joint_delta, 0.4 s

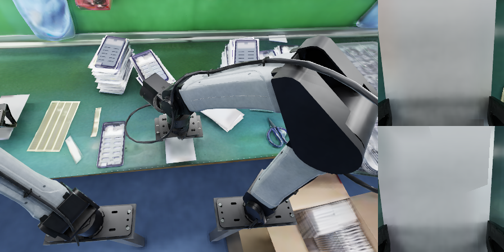R joints 46 92 53 -40 11 42, 231 -18 36, 25 0 -97, 5 -100 2, 84. L joints 52 115 87 -53 10 48, 279 517 57, 23 1 -97, 6 -100 0, 84. Camera -91 -5 562, 55 -8 -83, -8 -100 4

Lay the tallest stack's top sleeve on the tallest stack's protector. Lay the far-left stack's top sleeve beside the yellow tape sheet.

R508510469548496517495 L544544519532522554495
